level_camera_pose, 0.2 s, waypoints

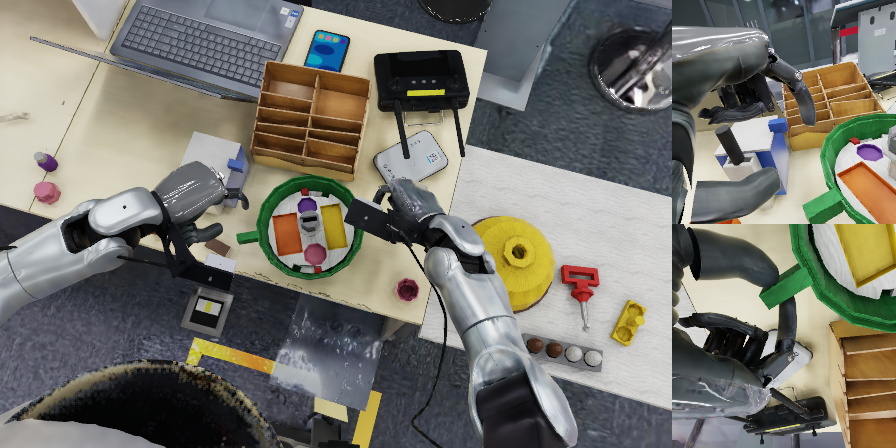R 72 921 291, -49 87 -9, -19 -1 98, 13, tips 62 133 72, 21 147 110, 8 114 53, -11 115 52, -33 111 53. L -173 832 260, 37 93 3, -78 33 -52, 46, tips 51 -105 101, 13 -154 118, -6 -101 57, -21 -103 55, -45 -99 55. Camera 1002, 0 96 29, 100 0 0
R518730323451587491481499598013t500500500i500500500m500500500r500500500l500500500 L457708315537593503422533448046t500500500i500500500m500500500r500500500l500500500

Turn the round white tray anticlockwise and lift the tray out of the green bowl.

R518730323450586491481499598000 L471709316527596503410527466046
